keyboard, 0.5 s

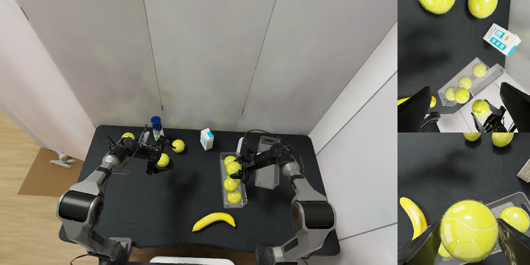R 172 888 404, -62 78 7, 28 14 95, 63. L -109 872 447, 62 76 21, 35 -50 79, 92. Camera 1060, 2 83 55, 100 -2 0

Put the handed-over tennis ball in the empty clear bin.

R> d72 f6 w9 i4 q2 l11 x14 L> a31 f26 w27 k7 q5 j5 x1
